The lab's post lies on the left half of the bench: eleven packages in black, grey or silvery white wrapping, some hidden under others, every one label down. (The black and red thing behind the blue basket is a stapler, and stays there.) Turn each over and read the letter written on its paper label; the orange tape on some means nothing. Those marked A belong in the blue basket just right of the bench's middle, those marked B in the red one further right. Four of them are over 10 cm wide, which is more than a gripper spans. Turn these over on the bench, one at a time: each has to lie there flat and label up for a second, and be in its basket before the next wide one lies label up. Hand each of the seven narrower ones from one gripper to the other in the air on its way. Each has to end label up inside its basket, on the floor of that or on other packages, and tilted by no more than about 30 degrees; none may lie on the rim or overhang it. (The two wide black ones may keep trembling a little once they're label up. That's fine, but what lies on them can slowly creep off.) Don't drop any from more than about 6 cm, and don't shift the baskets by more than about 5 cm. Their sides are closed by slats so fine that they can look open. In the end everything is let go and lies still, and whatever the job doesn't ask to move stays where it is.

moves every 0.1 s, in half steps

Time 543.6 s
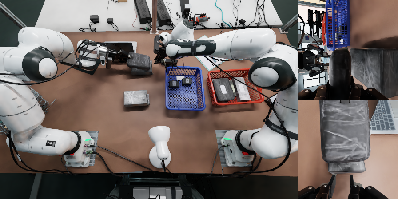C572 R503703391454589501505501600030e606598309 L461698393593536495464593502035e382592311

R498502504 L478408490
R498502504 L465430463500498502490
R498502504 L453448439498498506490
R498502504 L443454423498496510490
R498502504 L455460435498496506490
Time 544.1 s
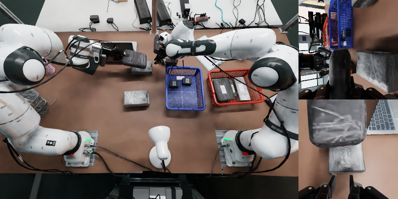C572 R503703391454589501505501600030e606598309 L455687389592539494461592502034e380583303

R498502504 L451468431500496508490
R498502504 L449480427500496510490
R498502504 L441490419500494514490
R498502502 L453490433500494510490
L453488429502494510490
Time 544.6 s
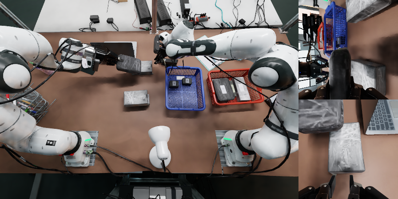C572 R503703391453588502505501600030e606598309 L446686378589546495454589501034e378575292

L449486425502496510490
L445488423504496512490
L453486435504496510490
L459484441504496508490
L465484447504496506490
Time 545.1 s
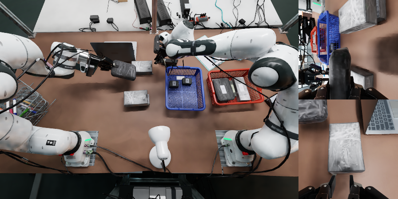C572 R503703391453589502505501600030e606598309 L437686366585553496447585500034e376569281

L469486451504496506490
L471486458504496504490
L475486464504496504490
L478484472
L482484476
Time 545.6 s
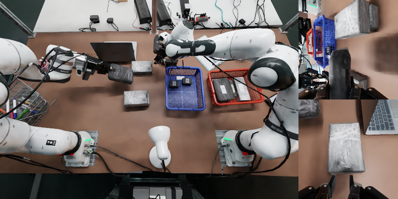C572 R502704391453588502505501600030e605598309 L432687360583556497444583500034e375566275

L484484478504498502490
L484486478
L484486480
L486484484
L490484488
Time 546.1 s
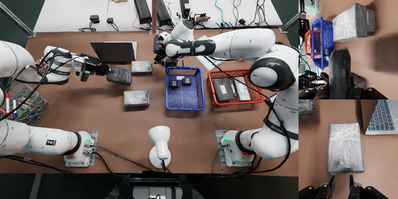C572 R502704391453588502505500600030e605598309 L430687357582558497442582500034e375565272

L492484492
L496484494
L496484494
L496484496
L496486496
L498488496
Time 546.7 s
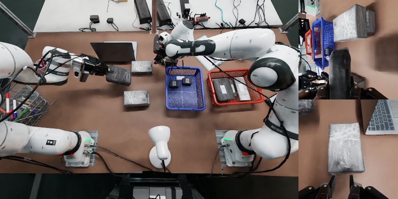C572 R502704391453588502505500600030e605598309 L429686356582558498442582500034e374565271

L500492498
hold
hold
L502502504
L502502504
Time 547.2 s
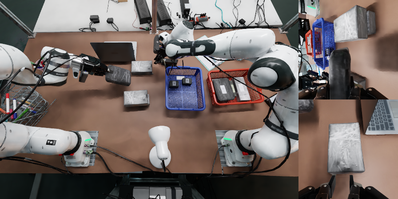C572 R502704391453588502505500600030e605598309 L429685356582558498442582501034e374564269

L502502504
L502502504
L502502504
L504502504
L504502504
L504502504
L502504502
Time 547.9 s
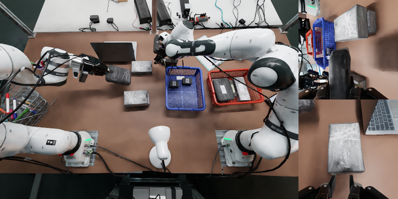C572 R502704391453588502505500600030e605598309 L429684356582557499443582501034e374564269

L502504502
L502504502
hold
hold
hold
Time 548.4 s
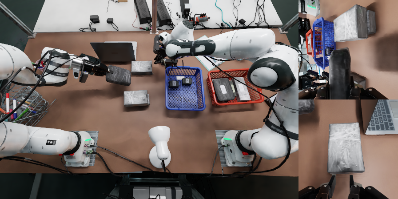C572 R502704391453588502505501600030e605598309 L429685356582557499443582501034e374564270

L502496504
L502496504
R500496488494510504500 L520516506512508506490
R500494476490520508500 L536534511526516512490
R501490464484530510500 L534534509560542513490
R505486454482534512500 L528528506586562509490
R507480446480536510540 L516518506604578506490
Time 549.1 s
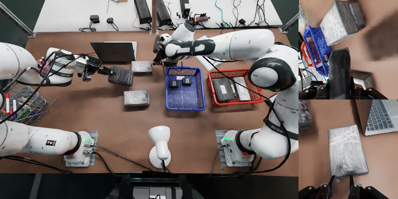C572 R500704388448585501517509598031e605597309 L433688356580560499445574539034e376565271

R513472442480536510540 L504510508610582504490
R517470440478538510540 L502506508614584504490
R519470440478538510540 L502504508616586504490
R517476440476536510531 L502504508616586504490
R513480442476536510518 L502504508616586504490
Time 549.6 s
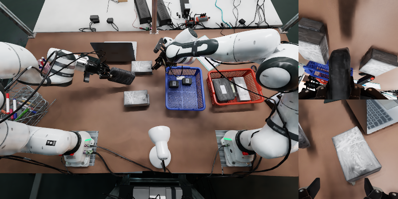C572 R498702381441581501536524590086e607593306 L433689356580560499487518598034e376565272

R505484444476536510505 L502504508616588504490
R501486446476536510500 L502504506614588504490
R497490450474534510500 L504504506614588502490
R495490452474534510500 L504504504614588502490
R493492458474534510500 L504504502614590502490
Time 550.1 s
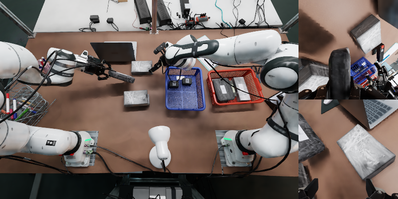C572 R495702373435576501550541576089e608592305 L433689357579561500541446574034e376565272

R489494460474534510500 L504502502614590502490
R485496462472532510500 L524518506592572510490
R481500466472532512500 L542534509568556515490
R478504470470532512500 L558550513552542521490
R476510474470532512500 L568560515546536523490
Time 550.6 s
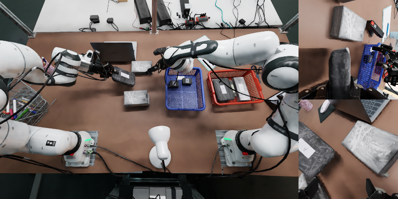C572 R490702367430572501559557558089e608592306 L438693357576565500564425515034e377566274

R474512476470532512500 L552566515530524518490
R472510478470532514500 L532570513518514512490
R468508479470530514500 L512558512508506508490
R466506483468530513500 L500546512506502504490
R464504485468530513500 L506532512504500504540
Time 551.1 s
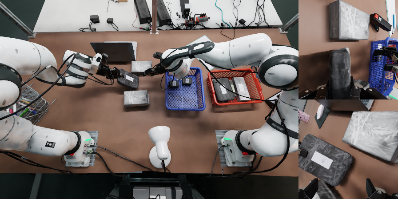C572 R485705362426568500563568538089e608596308 L443703358573568500568427503034e381569281

R462504487468530515500 L514524510504500504540
R462502487468530515500e515546538 L514514510504500504540
R462504487466530515500 L512510508504500506540
R462502489466530515500 L488528506504500510532
R462502489466528515500 L464546503504500514518
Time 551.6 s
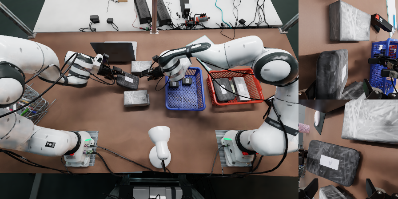C572 R478708357421561500561579511089e608603314 L444705359573569501568427502086e382570284

R462500489474522512500 L450562501502500516505
R462500489484514508500 L444572497502500518500
R456520495492510506500 L446572495500500518500
R450540499494508504500 L452568495500502518500
R448548503498506502500 L462556495502502518500
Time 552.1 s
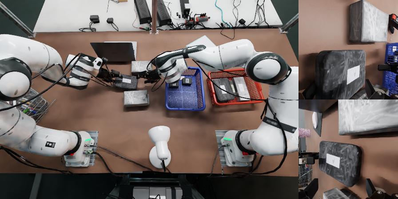C572 R472713355419558500558581499089e606611317 L436716359568574501573432504088e382573289

R450552505 L468546499502504516500
R458544509 L460522501502504514500
R466534511 L448502503502504510500
R474522514 L430478503502504508489
R480514512 L420462499502506508489
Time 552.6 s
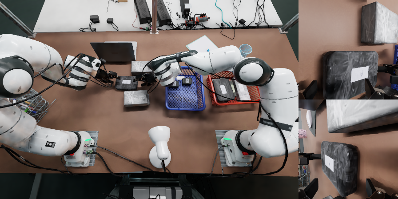C572 R465721354418558500558582497089e600620318 L429720360565576502576435504083e381574290

R484508512 L422448493502506506490
R488502510 L442452485500504504500
R490502508 L450470473498504504460
R490500506506498498500 L457490463496506504460
R490502506506498498500 L457502461496506506460
